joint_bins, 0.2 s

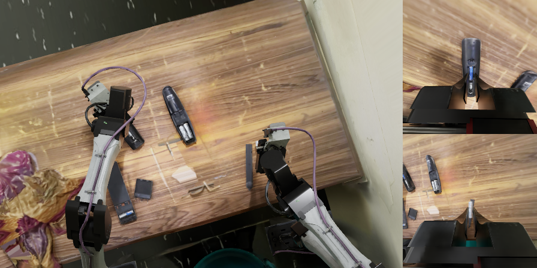R joints 22 55 39 -26 14 24, 271 -231 134, 76 4 -65, -8 -98 -16, 9. L joints -22 129 106 -48 -19 -44, 466 151 40, 41 18 -89, 42 -91 1, 15. Camera 187 -36 1438, 13 -3 -99, -25 -97 0

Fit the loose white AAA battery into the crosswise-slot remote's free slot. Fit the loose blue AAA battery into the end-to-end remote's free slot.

171 169 166 109 113 99 0 128 120 128 128 128 128 44
